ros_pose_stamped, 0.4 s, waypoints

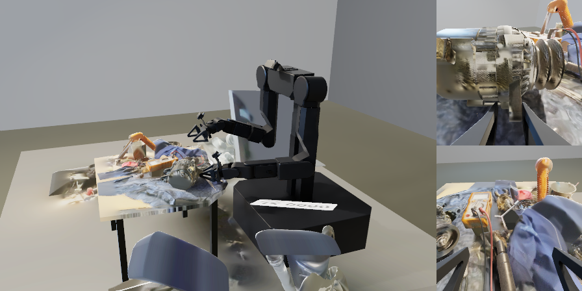R 444 -220 150, 93 3 -36, 2 -100 -4, 99. L 473 48 54, 84 -50 -21, -50 -86 3, 28. Camera 984 1689 827, -32 -88 -34, -94 34 0
right_pose: {position: {x: 0.4442, y: -0.2201, z: 0.1501}, orientation: {x: -0.826, y: 0.002, z: -0.563, w: 0.020}}
right_gripper: {position: 0.0994}
left_pose: {position: {x: 0.4728, y: 0.0484, z: 0.0536}, orientation: {x: 0.754, y: -0.192, z: 0.604, w: 0.175}}
left_gripper: {position: 0.0285}

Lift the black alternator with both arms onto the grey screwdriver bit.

right_pose: {position: {x: 0.4441, y: -0.2113, z: 0.1493}, orientation: {x: -0.824, y: -0.014, z: -0.565, w: 0.030}}
left_pose: {position: {x: 0.4718, y: 0.0462, z: 0.0544}, orientation: {x: 0.750, y: -0.201, z: 0.602, w: 0.187}}
left_gripper: {position: 0.0000}
